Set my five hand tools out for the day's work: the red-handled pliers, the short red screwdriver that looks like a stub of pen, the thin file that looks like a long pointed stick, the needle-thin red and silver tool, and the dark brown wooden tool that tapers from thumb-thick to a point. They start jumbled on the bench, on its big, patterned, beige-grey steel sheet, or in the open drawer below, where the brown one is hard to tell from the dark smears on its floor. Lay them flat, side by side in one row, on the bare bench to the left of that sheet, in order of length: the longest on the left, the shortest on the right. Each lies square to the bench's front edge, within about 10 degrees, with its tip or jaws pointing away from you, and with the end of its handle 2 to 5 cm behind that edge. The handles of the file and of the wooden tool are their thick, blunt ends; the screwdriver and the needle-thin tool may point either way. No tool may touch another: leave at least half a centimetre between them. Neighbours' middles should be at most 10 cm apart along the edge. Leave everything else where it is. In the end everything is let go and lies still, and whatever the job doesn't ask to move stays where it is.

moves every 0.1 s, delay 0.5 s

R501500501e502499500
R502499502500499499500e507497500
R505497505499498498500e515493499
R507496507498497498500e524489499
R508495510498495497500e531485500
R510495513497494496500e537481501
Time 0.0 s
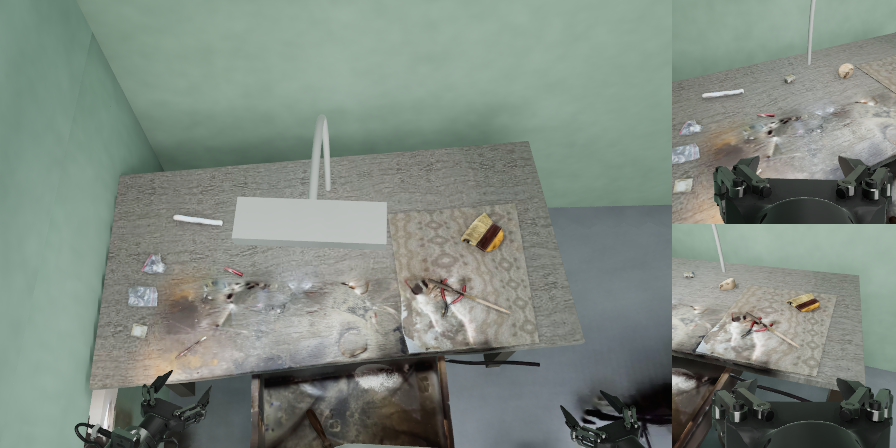C563 R620801302476561576595499531090e578778181 L425799313528559575594499465090e413755170

R510494516497494495500e543476503
R510493518496493495500e547471505
R508495520495492495500e551466509
R508495523494491494500e554460514
R506497525493490494500e555456520
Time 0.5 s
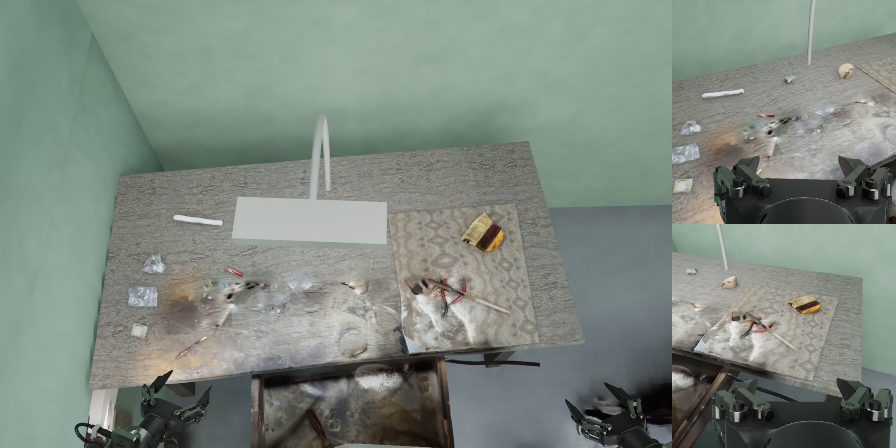C563 R622799305474563573593496536090e587774181 L425799313528559575594499465090e413755170

R504498527492490494500e554452527
R501500530491491493500e551448533
R497503531491491493500e548445540
R494506532490490493500e543443547
R492510532489490492500e537443555
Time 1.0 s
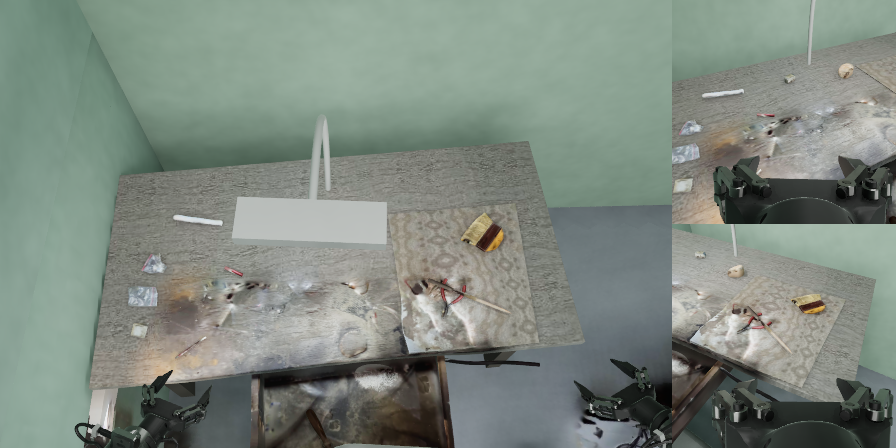C563 R626795315471569566588492547090e609759185 L425799313528559575594499465090e413755170

R488512534489490491500e530444562
R484515534489490491500e522446568
R482519534489491491500e514448572
R480522533489491490500e505452576
R475525531489490489500e496458578
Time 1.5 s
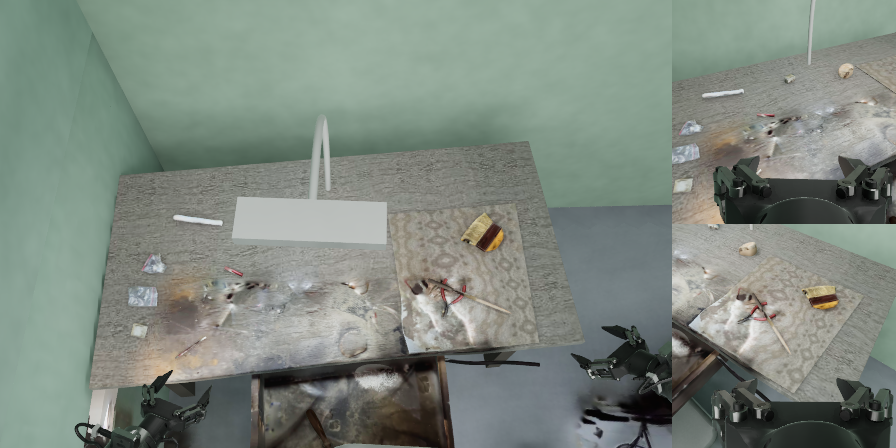C563 R626796331469580551579492561090e632734202 L425799313528559575594499465090e413755170

R473526530490491489500e488463578
R471526530492491489500e480468577
R468529527492491489500e474474575
R466529525493491490500e468480572
R464529524494492490500e463486568
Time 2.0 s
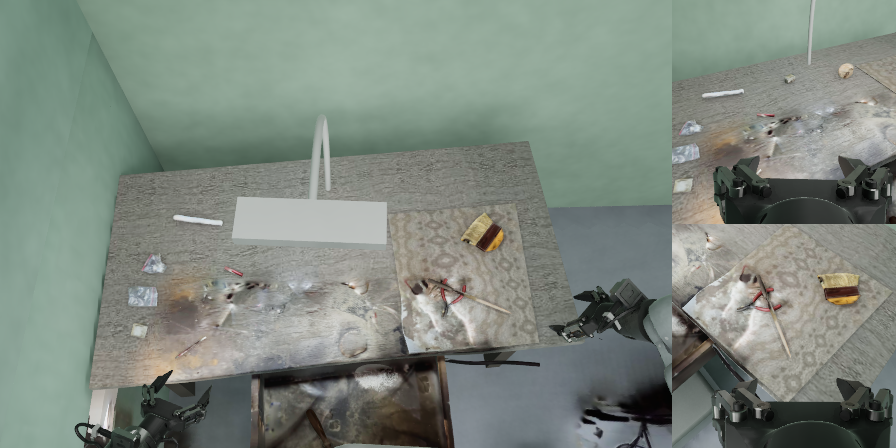C563 R618803347474591532569494572090e640710234 L425799313528559575594499465090e413755170

R465529521495492490500e460490562
R463529518496492491500e457495557
R464527516496492491500e457498550
R464525513497492492500e458501544
R466523512498493493500e460503537
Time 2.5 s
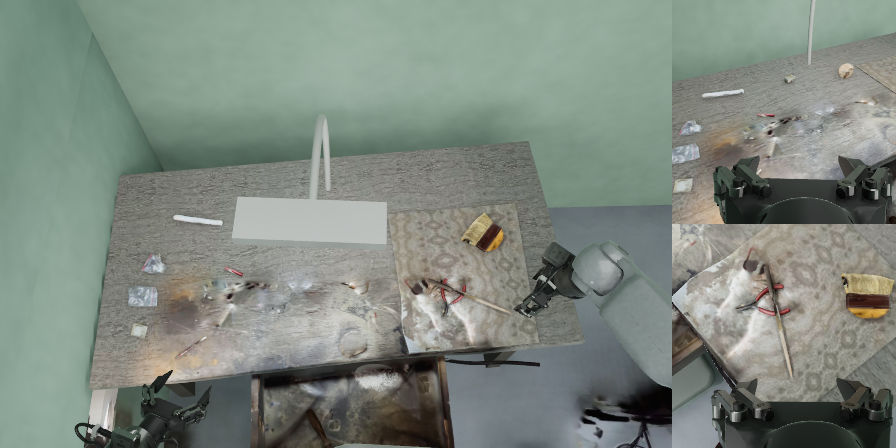C563 R603816362486597518558493581090e630697269 L425799313528559575594499465090e413755170

R470521508498494494500e464504530
R474517507499495495500e469504524
R478514505500496496500e474504518
R484510503500497497500e481503513
R491507501499498498500e488503508
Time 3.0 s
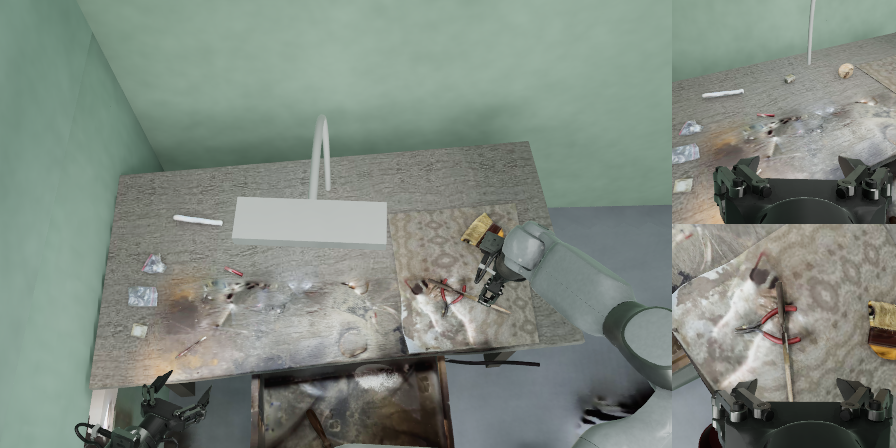C563 R586828371498599511548491587090e612695294 L425799313528559575594499465090e413755170

R497503501e494502504
hold
hold
hold
hold
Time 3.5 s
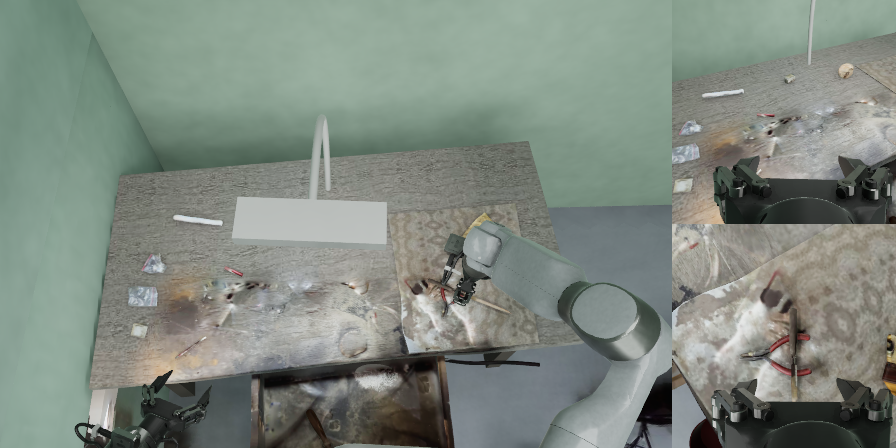C563 R575834374504599510541490591090e600696304 L425799313528559575594499465090e413755170

R497504503500500500460
R493507506500500500460
R486512509500499500460
R482516510500499500465e472506515
R487520506500500500477e473506514
R498522503500499499488
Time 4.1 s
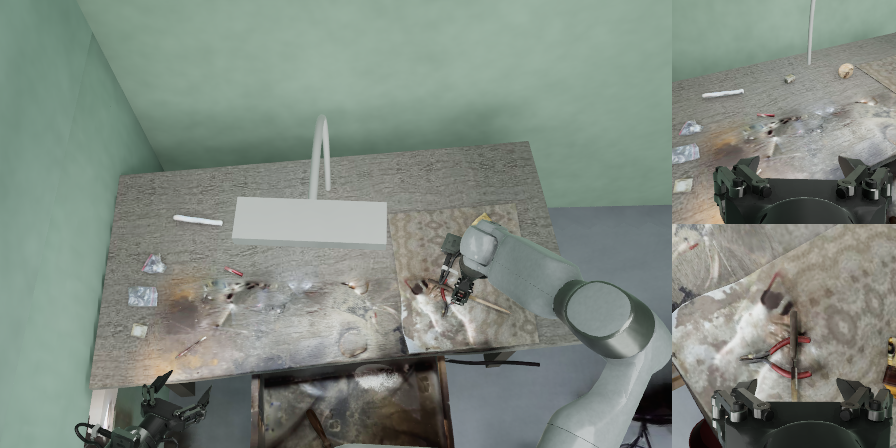C563 R575835374504599510541490591085e598697305 L425799313528559575594499465090e413755170

R501519500
R502516499
R500511500e488502505
R500509501e487500505
R501505502501499498490
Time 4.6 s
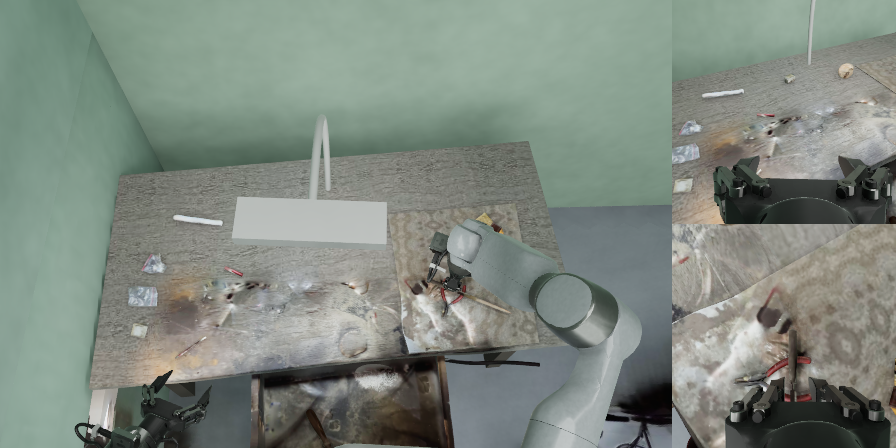C563 R569842378504599510541490591028e590700310 L425799313528559575594499465090e413755170

R500504503501500499490
R500504500500500500476
R500502500500500500481
R500500500500500500490
R500500500500500500493
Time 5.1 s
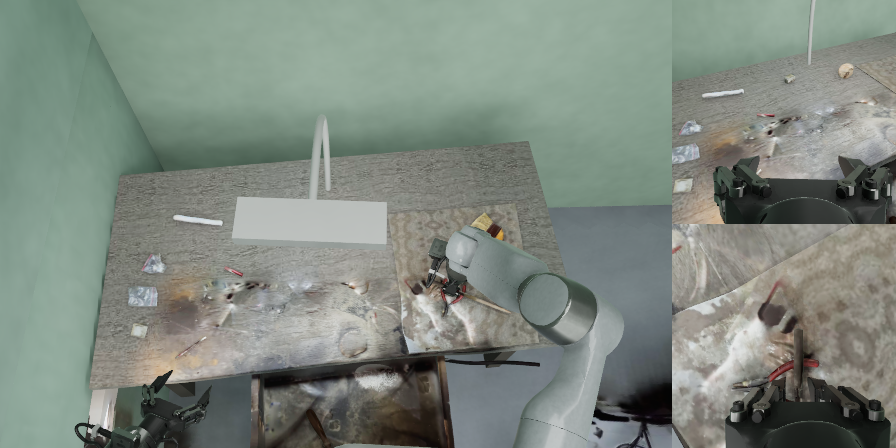C563 R570848377504600509540490591025e586704312 L425799313528559575594499465090e413755170

R500500500500500500493
R500500500500500500493
R500493500
R500486500
R498472499e499471497
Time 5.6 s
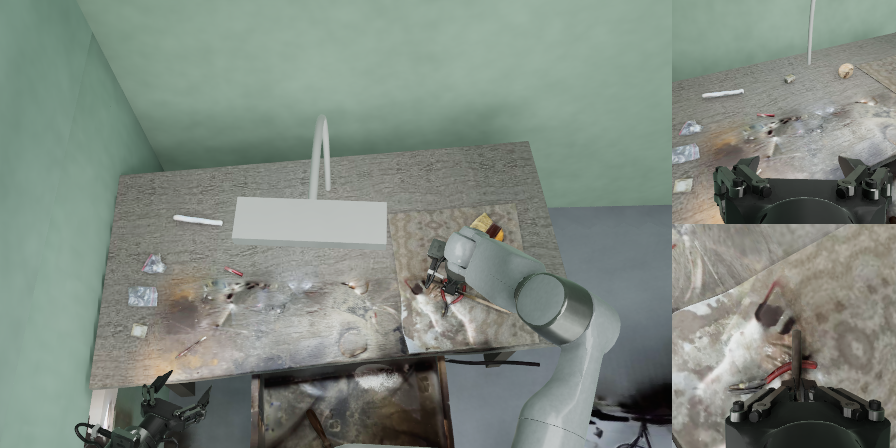C563 R570849378504599510540490591008e585704312 L425799313528559575594499465090e413755170

R497462497502500500493e499461494
R494454496504499499493
R492452494504500499493
R495470496
R498487500e497487497
R500498500e495495500
R501498501
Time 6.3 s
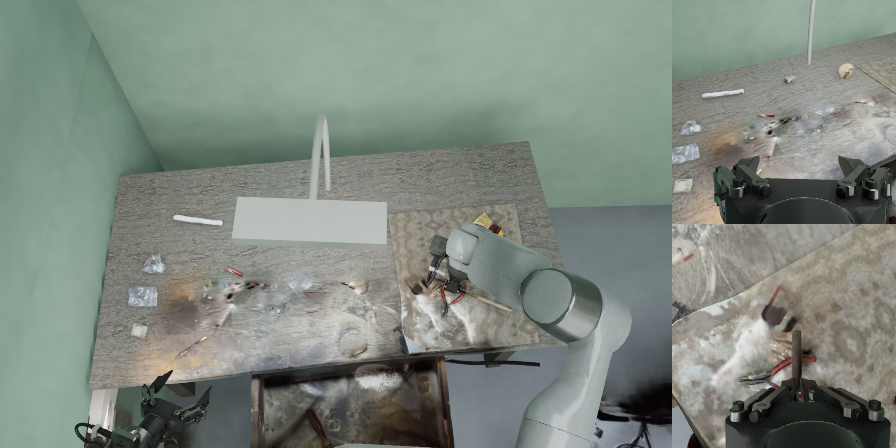C563 R569839376505599510540489591008e585695311 L425799313528559575594499465090e413755170

R499498502
R499498502
R499498502
hold
hold
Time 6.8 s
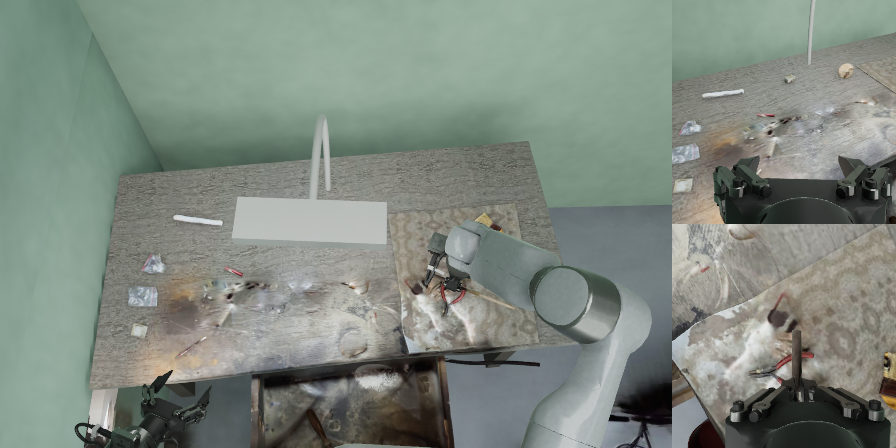C563 R567830374505599512541487590008e585685308 L425799313528559575594499465090e413755170

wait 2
R498501500500499500493e499501501
R492503499500496501493e499503501
R483506499500493502493e499506502
R472509496499490503493e499510504
R463512494498487504493e498513505
R455513492499485506493e498515505
R449514490499482507493e499517505
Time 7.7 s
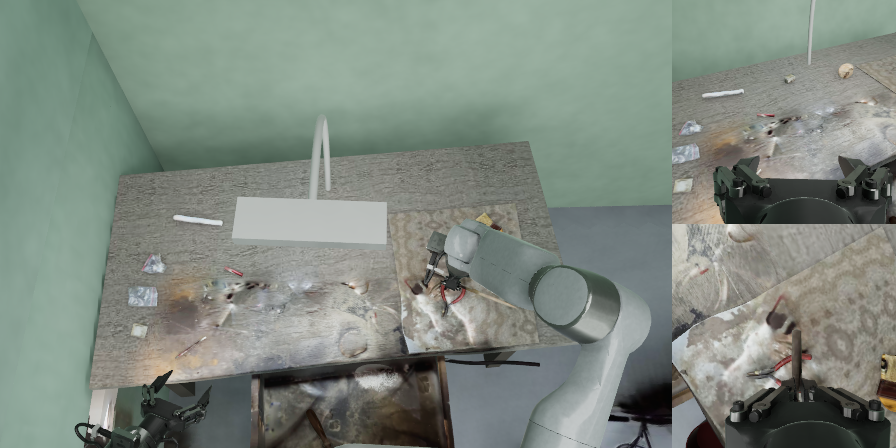C563 R567829375505599513539486591008e585685308 L425799313528559575594499465090e413755170

R444515486499479507493e498520506
R439514483499478508493e498523506
R436513479499476508493e498524506
R435511474499475508493e497526505
R434510471499473508493e497528505
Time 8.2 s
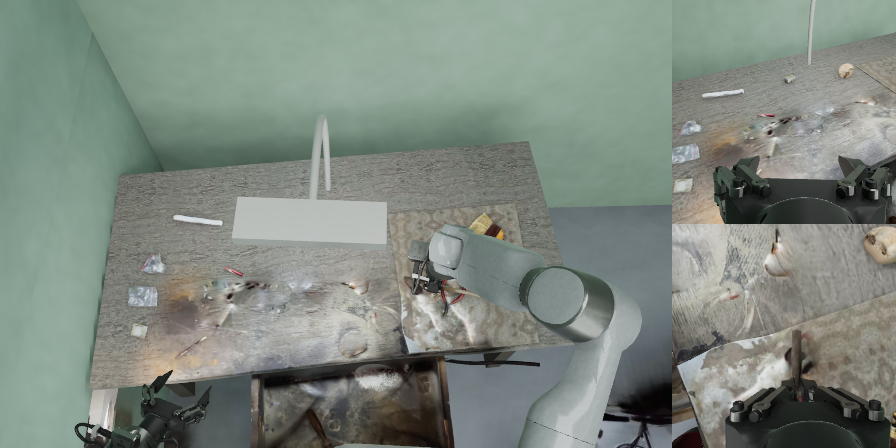C563 R551833374495599514519487597008e584689310 L425799313528559575594499465090e413755170

R436508469499472508493e497529504
R439505468500473508493e497530503
R444503468501473508493e498530502
R448502468502472507493e498531501
R453501469503473506493e497532500
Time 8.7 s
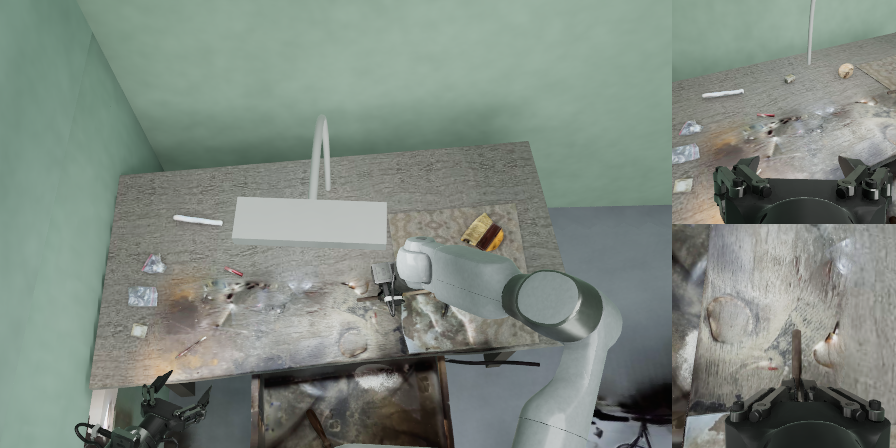C563 R520838366478597508478487597008e584700312 L425799313528559575594499465090e413755170

R458500472504474506493e497532499
R465500476505475505493e498531498
R471500480506476503493e497531497
R475499485507478502493e497531496
R479499490508480502493e497530495
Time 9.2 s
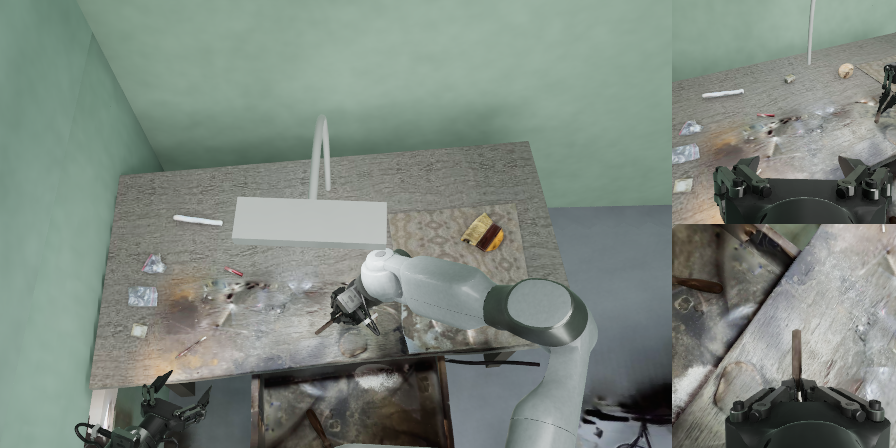C563 R493839353466594497435478573008e582714313 L425799313528559575594499465090e413755170

R484501495508482501493e498529494
R489501499508484500493e497527493
R492501503508486499493e497525493
R496501507509488498493e498523493
R498501509509490498493e498522493
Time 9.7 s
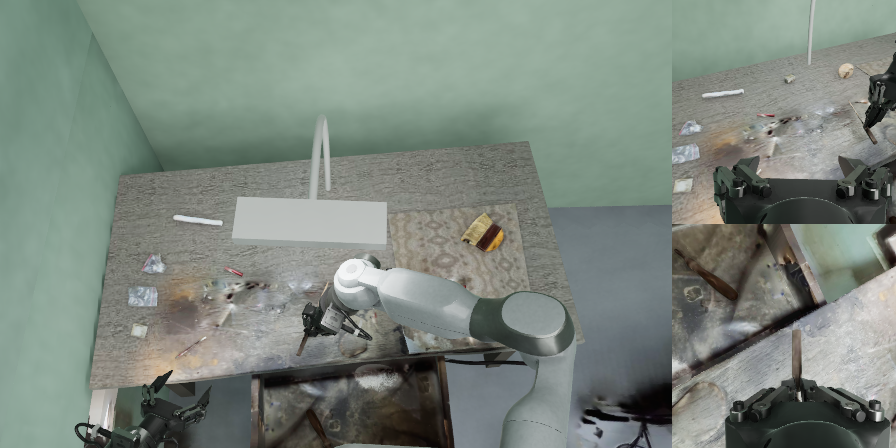C563 R479838345464593493412468535008e581728312 L425799313528559575594499465090e413755170

R500501509507491498493e499520493
R501501509506493498493e499517493
R503501510506495498493e499514494
R503502508505497498493e500511495
R502501505503498499493e500509496
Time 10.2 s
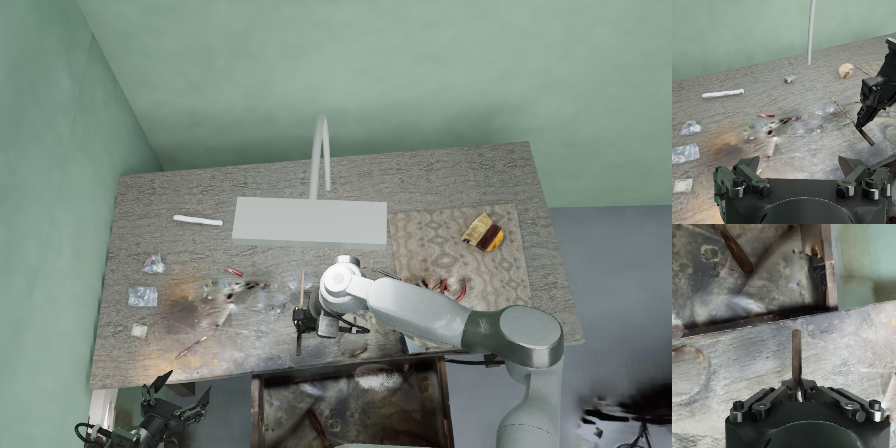C563 R475838347468595500405468504008e580740309 L425799313528559575594499465090e413755170

R502501503e500506497
Re500503499
R502502501
R502502500
R502502500
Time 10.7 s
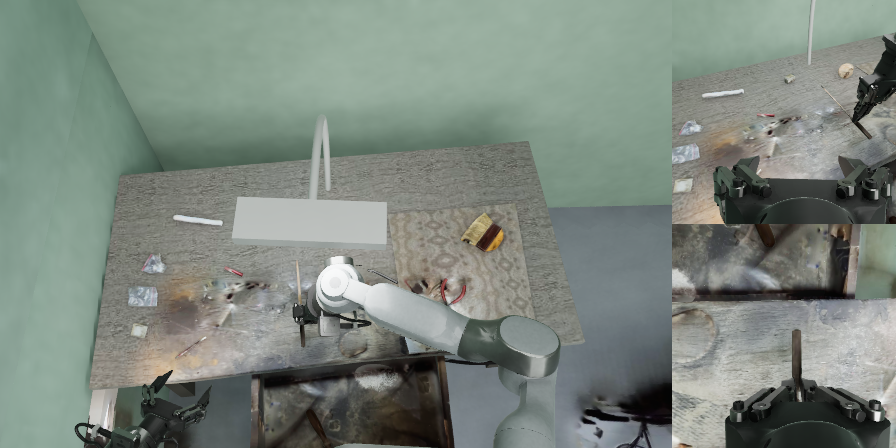C563 R477838353471595507405472490008e579746307 L425799313528559575594499465090e413755170

R502502500
R502502500
R502502500
R502501500
hold
R501513501498500499493
R501526500495500499493
R500531499495500499493
R499528498496500499493
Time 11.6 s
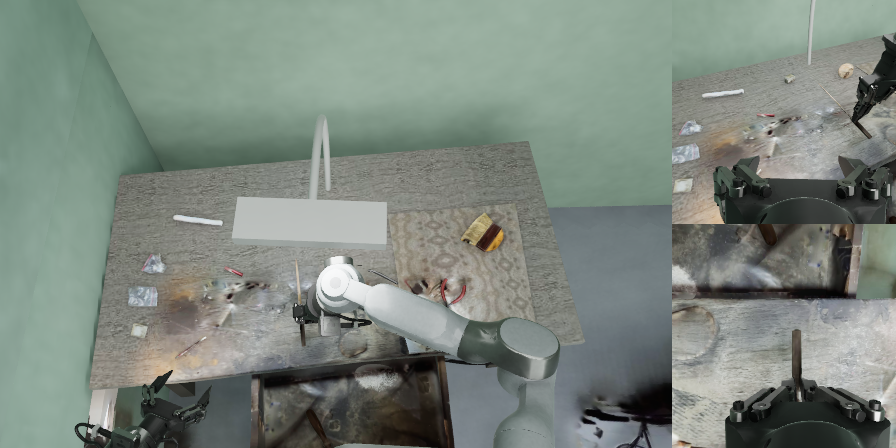C563 R477838353471595507405472489008e579748306 L425799313528559575594499465090e413755170

R498519498e490498504
R498513498e494494505
R500503501500499500518
R500497502500500500518
R499496502500500500515
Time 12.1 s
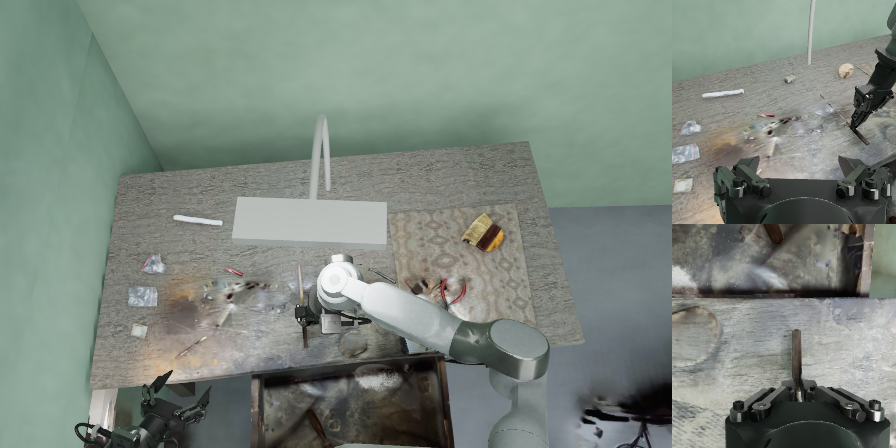C563 R478847353472596502404473491008e575750306 L425799313528559575594499465090e413755170

R500498501
hold
hold
hold
hold
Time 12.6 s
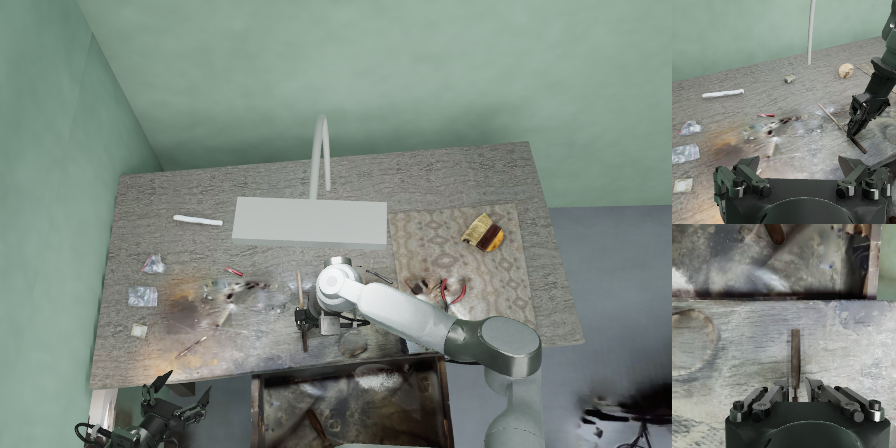C563 R477851353472596501404472491023e573749307 L425799313528559575594499465090e413755170

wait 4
R500489500
R500477500
R521471508500505498500
R543473514500509496500
R562482519499511494500e536477498
R567489519498511494500e535478496
R571495520498510493507
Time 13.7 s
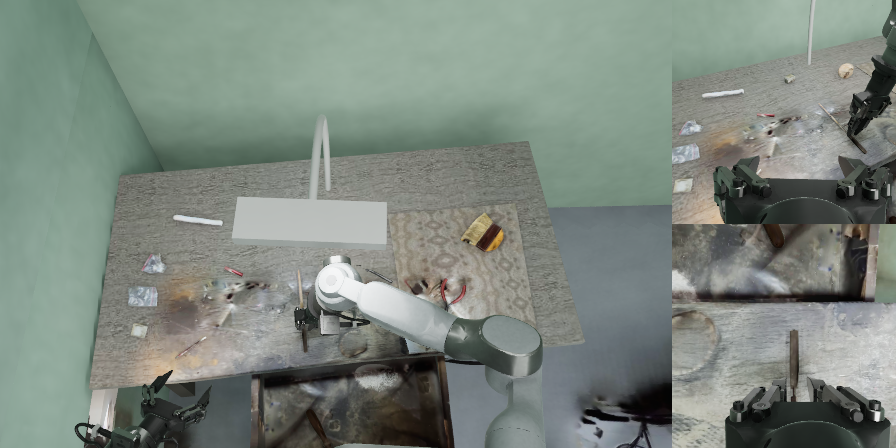C563 R477848352473596500404473491025e575747307 L425799313528559575594499465090e413755170

R571498518498511493507
R571499518498511494507
R571500518497511494500
R572500518497511494500
R571500518497511494500
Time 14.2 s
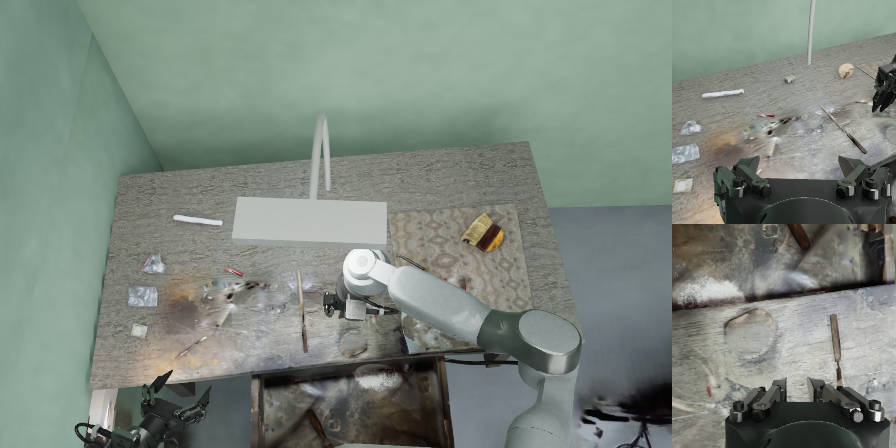C563 R499839357480598500402480505026e587739307 L425799313528559575594499465090e413755170

R571500517497512494500e515484495
R571500518497512494500e511483498
R568498518497510494506
R564498517497510495506
R547498512497508496505
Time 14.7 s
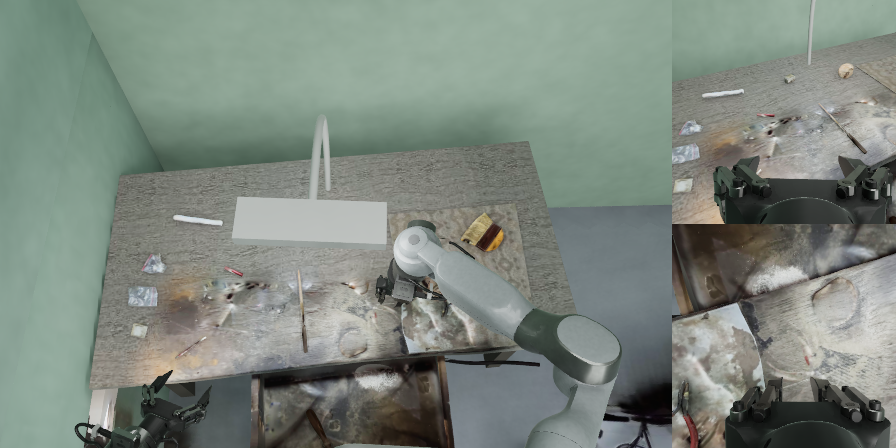C563 R532838364490599497403491522033e599734302 L425799313528559575594499465090e413755170

R535499508498506497500
R516499505e499492503
R506500502e499492503
R501499501
R500500501
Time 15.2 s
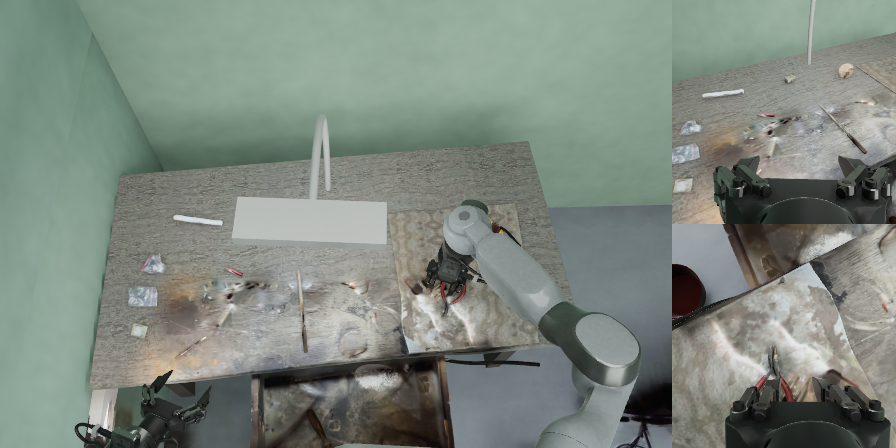C563 R563838371498600492408501538038e603729301 L425799313528559575594499465090e413755170

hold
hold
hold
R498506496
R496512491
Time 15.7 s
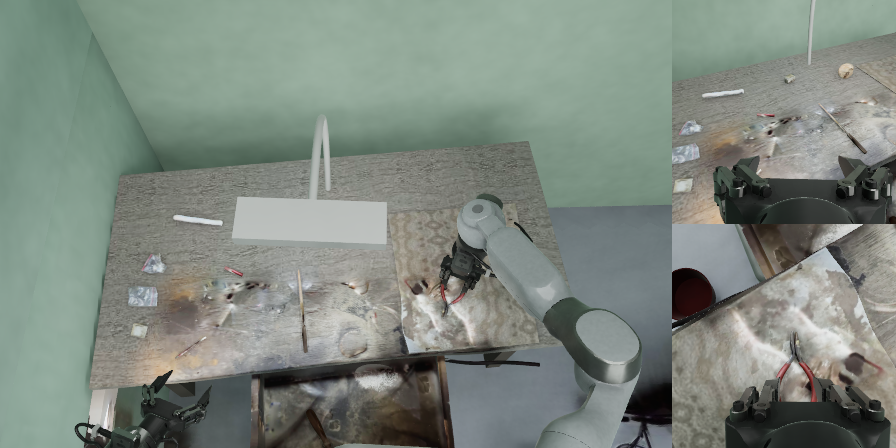C563 R570837372500600491409504541039e603726301 L425799313528559575594499465090e413755170

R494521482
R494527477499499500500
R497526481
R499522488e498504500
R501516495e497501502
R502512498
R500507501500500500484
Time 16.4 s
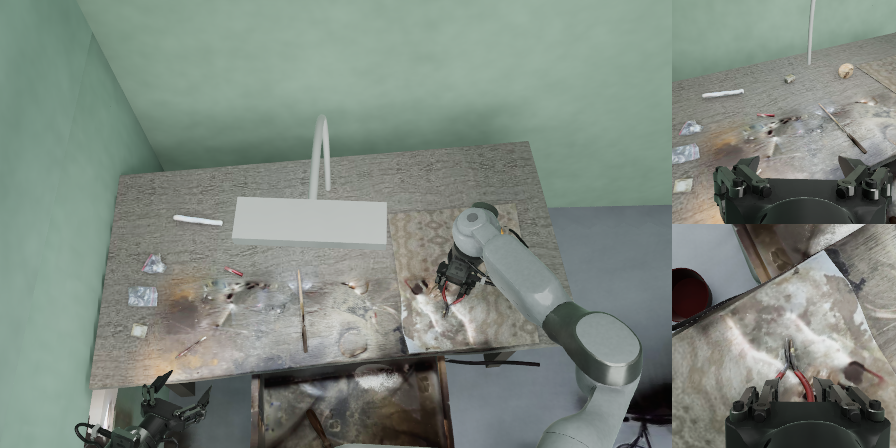C563 R567842369499600492409503541039e604728300 L425799313528559575594499465090e413755170

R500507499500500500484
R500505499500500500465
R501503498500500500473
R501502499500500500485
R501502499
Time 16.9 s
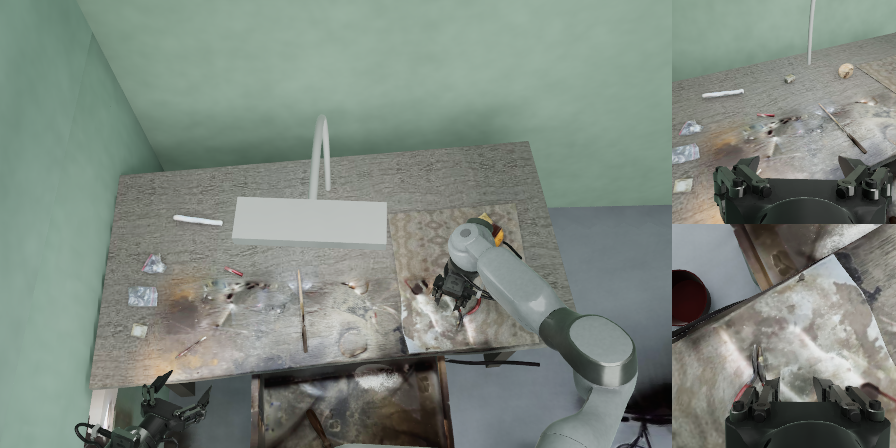C563 R566850365499600491409503541037e603730300 L425799313528559575594499465090e413755170

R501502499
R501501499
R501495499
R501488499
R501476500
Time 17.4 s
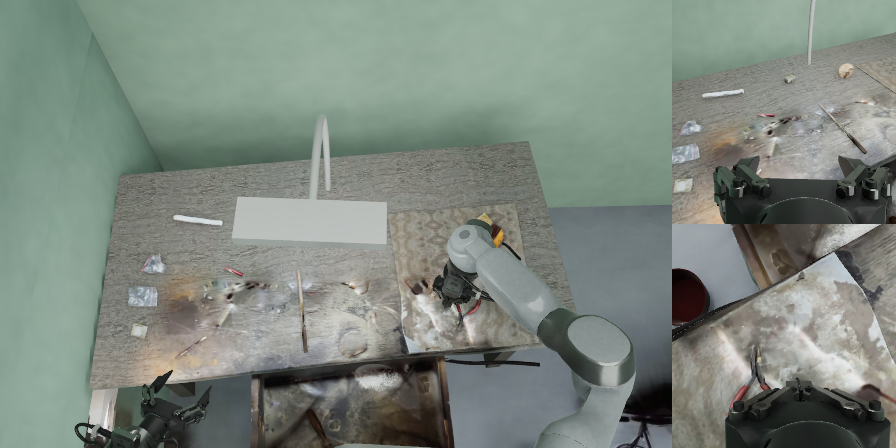C563 R566851365499600491409503540000e603730300 L425799313528559575594499465090e413755170

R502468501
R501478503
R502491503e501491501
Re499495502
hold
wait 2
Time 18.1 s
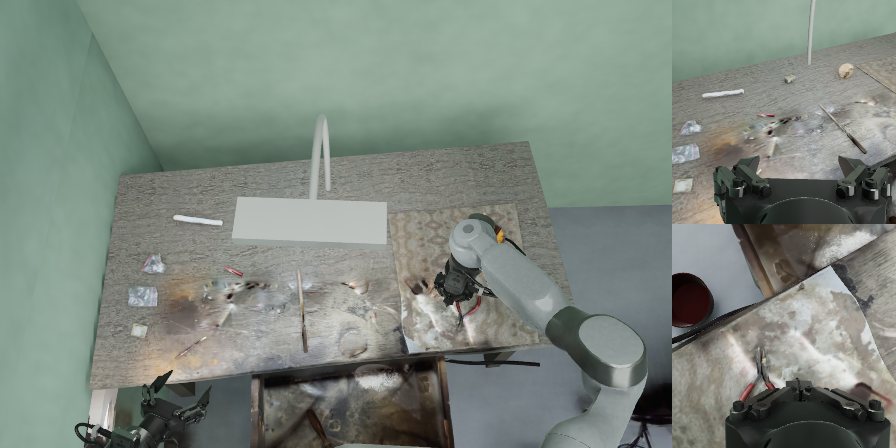C563 R566843364499600491409503540000e605727299 L425799313528559575594499465090e413755170

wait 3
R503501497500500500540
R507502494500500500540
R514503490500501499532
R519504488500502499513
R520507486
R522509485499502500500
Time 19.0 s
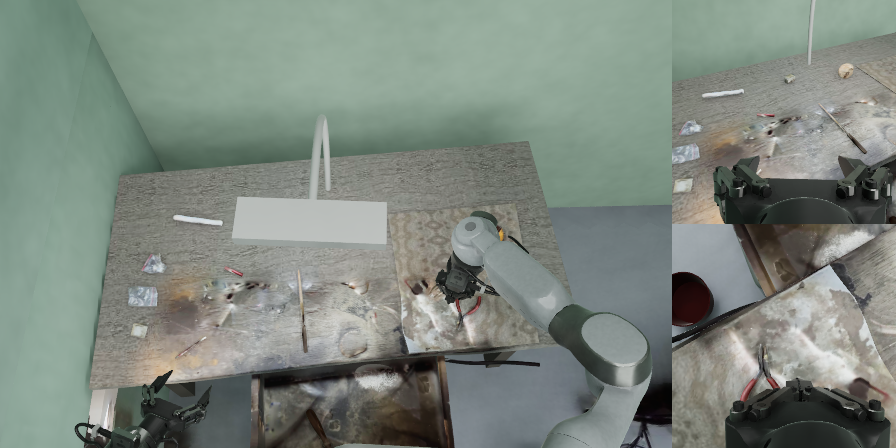C563 R566842365499600491409503541004e606725299 L425799313528559575594499465090e413755170

R515514488
R509516493
R503515496
R502512497
R501510498
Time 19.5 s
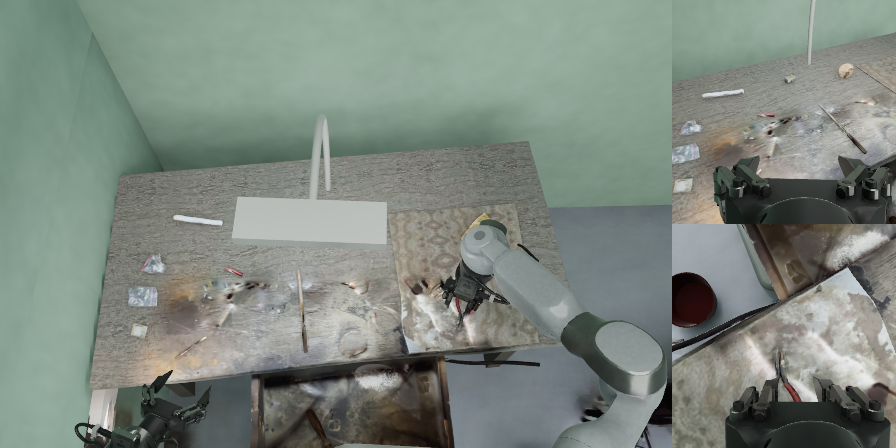C563 R572843360499600491409503542040e610724296 L425799313528559575594499465090e413755170

R502508498e497498503
R502507498500500500483e497497503
R503505500500500499483
R502503502500500499465
R501501501500500500474
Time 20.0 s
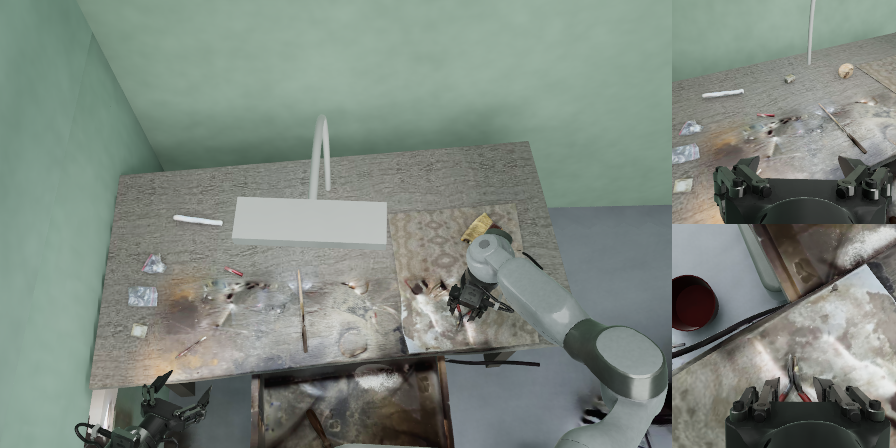C563 R575849358499600491410503543040e611726295 L425799313528559575594499465090e413755170

R502501500500500500483
R502501499500500500483
R502501499500501500483
R502495499
R502488499
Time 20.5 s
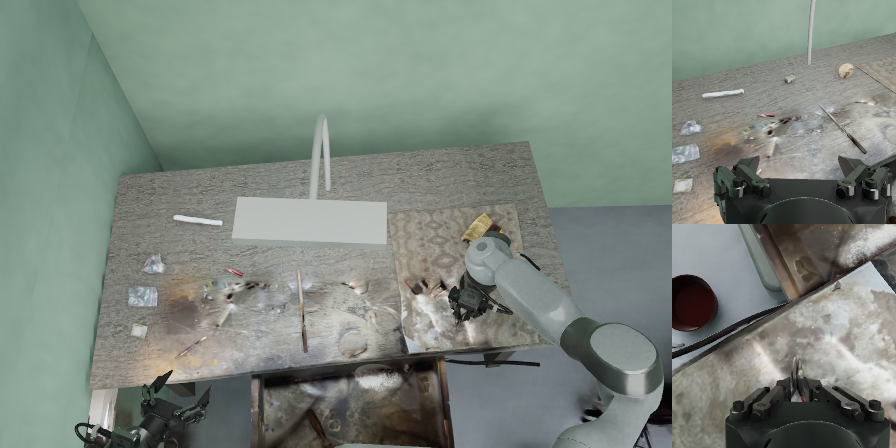C563 R575851358499600491410503543018e610726296 L425799313528559575594499465090e413755170

R503476501
R503467502
R502477503
R502491503
R502499500
R502500499
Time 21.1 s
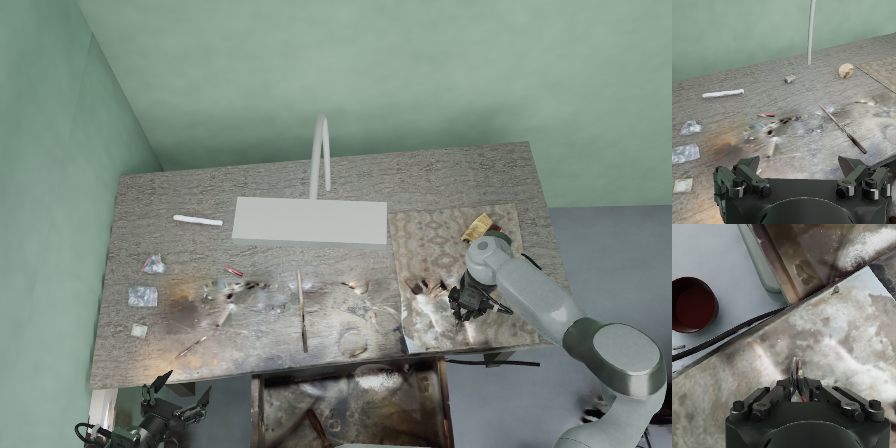C563 R574849357499599490410503543018e611725295 L425799313528559575594499465090e413755170

R503500499
R503500499
R503500500
R502500500
R502500500
R502500500
R502500500
R502500500
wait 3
R496500499498505500490
R490499499497510501490
R480498501494517504490
R474496500491521506490
R474495502490523507490
R473495502490523509490
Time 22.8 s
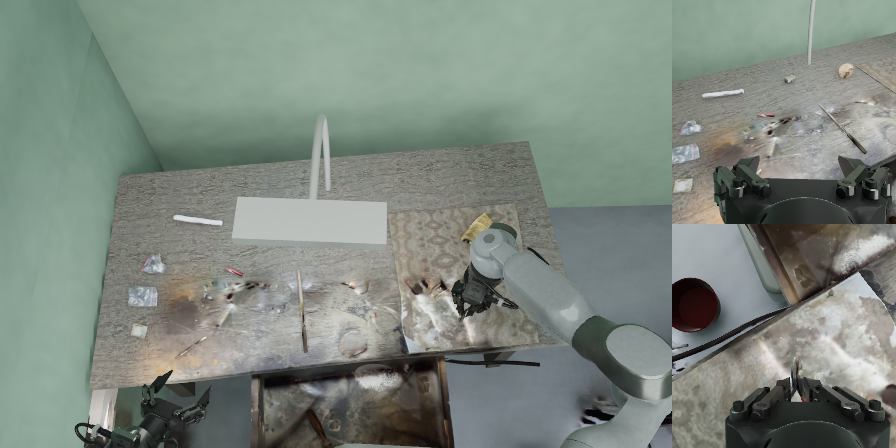C563 R575842358499600490411503545018e613721294 L425799313528559575594499465090e413755170

R474495502491523510490
R475495501491523510490
R475495500492523511490e502503498
R474495500493524512490e507502494
R478495500494524511490
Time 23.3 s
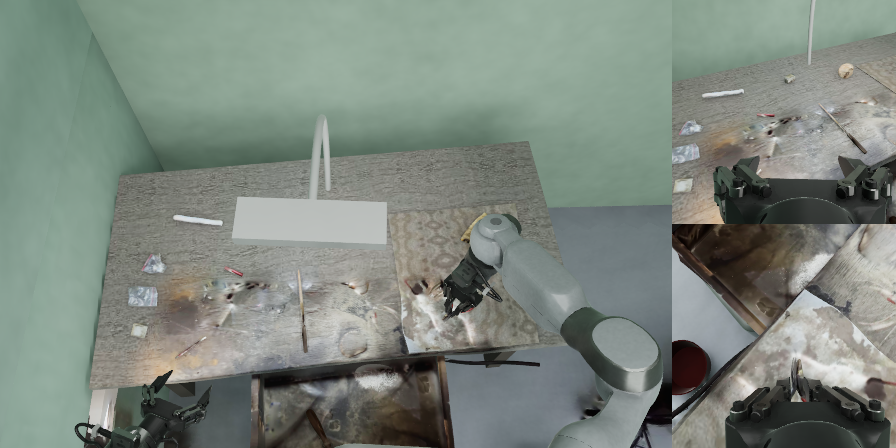C563 R565839357484596479430504572018e609724297 L425799313528559575594499465090e413755170

R478494500495524512490
R475495498497524512490
R475496497498525511490
R474496495498525509490
R474496495498526508490
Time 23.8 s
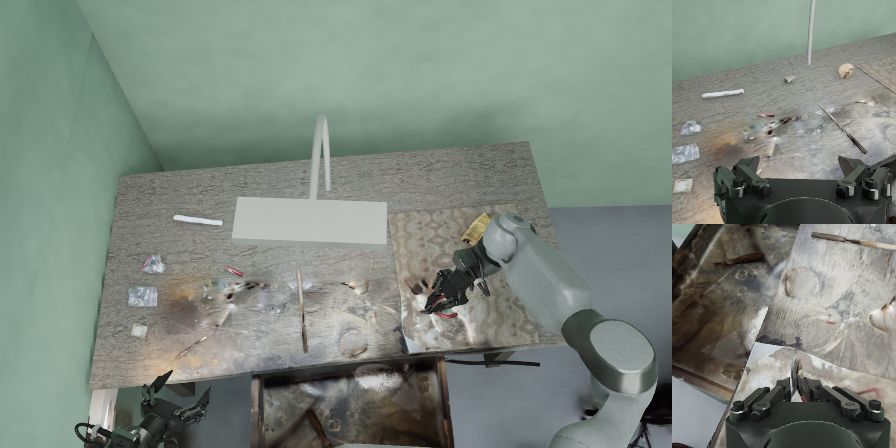C563 R551836358456587479466505594018e610727296 L425799313528559575594499465090e413755170

R472497495499526505490
R472500494499526502490
R470500493498525500490
R470501492497523498490
R471502493496521496490
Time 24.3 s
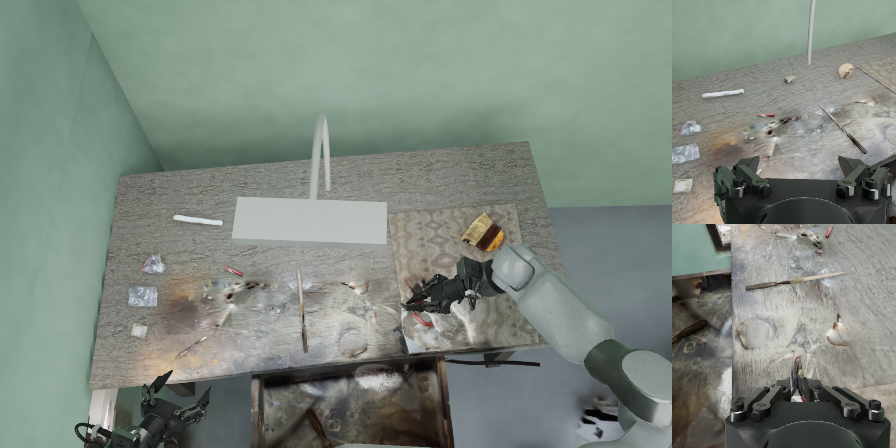C563 R538833360436576502511506599018e619731285 L425799313528559575594499465090e413755170

R471503494496520495490
R470503494495518495490
R470505493493517495490
R472505495492516494490e472508530
R471506496491516494490e467502535
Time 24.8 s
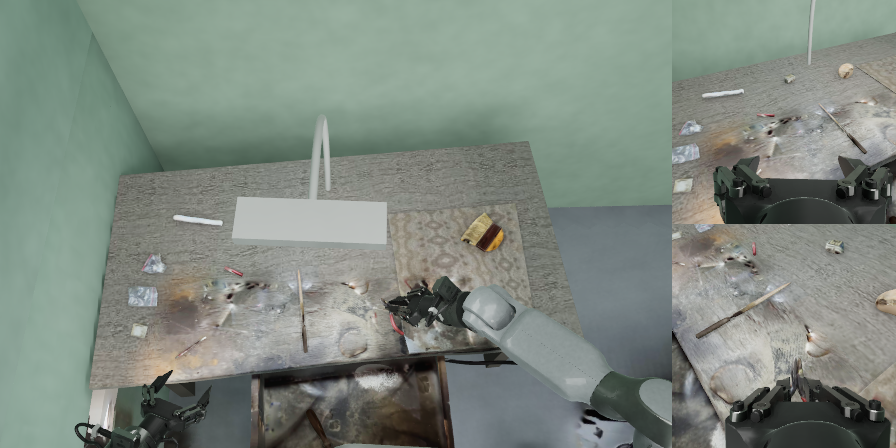C563 R527834361445578530556507583018e624735277 L425799313528559575594499465090e413755170

R473506499490516493490
R473507501489517492490
R472510500487518492490e447502539
R469513498485518493490e443495540
R478514502486517493490
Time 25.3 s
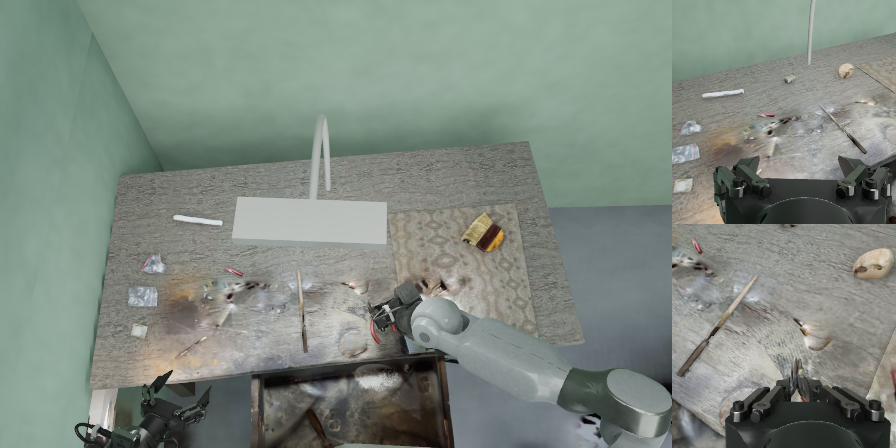C563 R518837360467587536582508556018e614743284 L425799313528559575594499465090e413755170

R482516504487516494490
R488517502490511496490e463497517
R491515501494506498490e475493512
R498511502
R499509502
